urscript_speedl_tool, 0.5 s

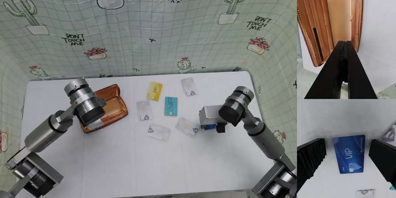R 258 807 232, 0 100 1, -100 0 -6, 70. L -204 703 246, -15 98 15, 40 20 -90, 0. Camera 832, 0 92 39, 100 0 0

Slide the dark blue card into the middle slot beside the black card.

speedl(in_tool([0.001, -0.002, 0.010, 0.00, 0.00, 0.00]), a=5) # right
rq_move(7) # right
speedl(in_tool([0.000, 0.000, 0.000, 0.00, 0.00, 0.00]), a=5) # left
rq_move(254) # left
